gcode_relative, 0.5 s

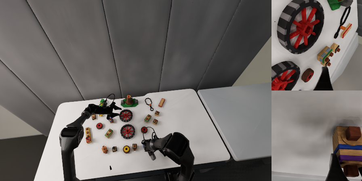R 211 -252 51, 19 -55 -81, 95 33 0, 31. L 476 56 130, 19 -79 -58, 49 -44 75, 45. Camera -75 -47 1007, 65 -4 -76, -9 -100 -3

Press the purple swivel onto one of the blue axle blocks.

T1 G91 G1 X0.2 Y-0.1 Z-0.2 A0.2 B0.0 C0.3 S45.4
T2 G91 G1 X0.0 Y0.0 Z0.0 A0.0 B0.0 C0.0 S45.6
